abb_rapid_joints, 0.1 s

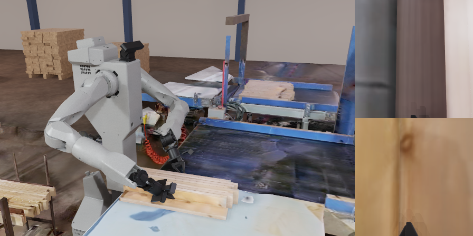R joints -10 -75 27 81 -96 -42 22, 582 -529 37, 54 52 -67, 6 -81 -58, 0. L joints 60 2 -87 -81 123 -13 -53, 566 -333 47, 58 -45 -68, 4 -82 57, 0. Torso joints -217. Head -10 43. Camera 1023 -1671 877, -32 88 -34, 94 34 0
T_ROB_R: MoveAbsJ [-10.1,-75.3,26.8,81.0,-95.7,-41.8,21.5], vmax, fine, tool0;
T_ROB_R: g_MoveTo 0.0;
T_ROB_L: MoveAbsJ [59.6,1.9,-87.3,-80.9,123.0,-12.8,-52.9], vmax, fine, tool0;
T_ROB_L: g_MoveTo 0.0;
Set_torso [-216.7];
Set_head [-10.2,43.5];

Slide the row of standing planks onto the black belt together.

T_ROB_R: MoveAbsJ [-10.2,-75.4,26.7,81.5,-96.0,-42.1,20.2], vmax, fine, tool0;
T_ROB_L: MoveAbsJ [59.5,1.7,-87.2,-80.2,123.0,-12.8,-52.5], vmax, fine, tool0;
